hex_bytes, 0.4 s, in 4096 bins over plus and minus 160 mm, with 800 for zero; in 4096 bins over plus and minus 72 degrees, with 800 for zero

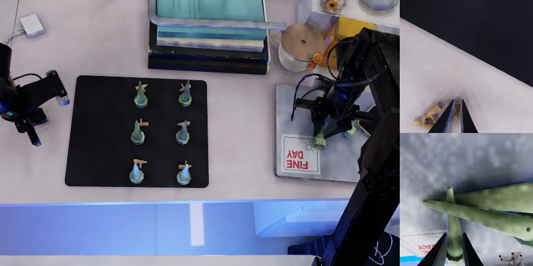R 362 810 346, -6 94 -32, 98 1 -17, 17. L -249 836 365, 30 94 17, 48 0 -87, 7. Camera 849, 10 92 38, 99 -11 0

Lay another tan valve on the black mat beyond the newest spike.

8007F07DC80180F7F4EF88017FD7FD804800801FFF
